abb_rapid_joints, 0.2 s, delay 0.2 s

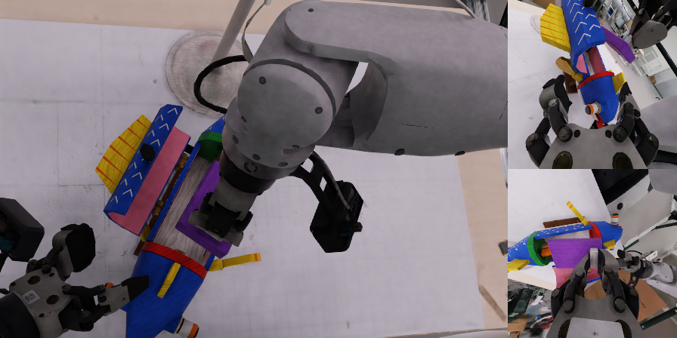R joints -7 -81 -11 -87 -173 -19 -76, 259 55 223, -31 7 -95, -82 50 30, 14. L joints 95 -37 -42 -87 38 -35 27, 236 158 151, 51 -84 -20, -59 -51 63, 89. Camera 147 199 852, 26 -28 -92, -8 -96 27
T_ROB_R: MoveAbsJ [-6.9,-81.5,-11.1,-87.0,-173.3,-19.1,-76.1], vmax, fine, tool0;
T_ROB_R: g_MoveTo 13.9;
T_ROB_L: MoveAbsJ [95.4,-37.2,-42.0,-87.3,38.4,-35.4,26.9], vmax, fine, tool0;
T_ROB_L: g_MoveTo 89.3;

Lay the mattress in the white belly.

T_ROB_R: MoveAbsJ [-3.5,-89.0,-16.5,-81.9,-172.4,-20.9,-77.3], vmax, fine, tool0;
T_ROB_R: g_MoveTo 0.0;
T_ROB_L: g_MoveTo 89.8;
